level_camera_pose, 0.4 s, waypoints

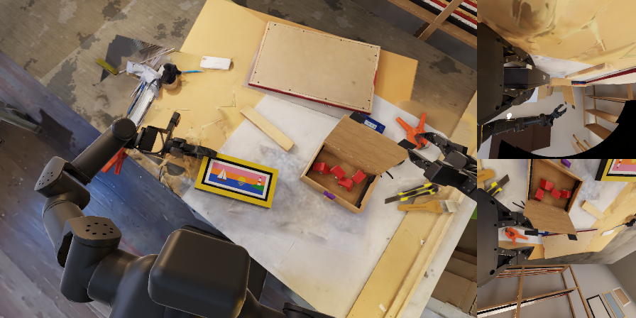R 521 676 256, -11 67 74, 31 -68 66, 46. L -80 897 279, 97 14 -21, 14 -99 -3, 57. Camera 957, 1 96 29, 100 -1 0
R630669314489567574531432566046 L480724320597514479514401497057

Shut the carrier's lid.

R631671314490567574531432566046 L480724320597515479514401497015
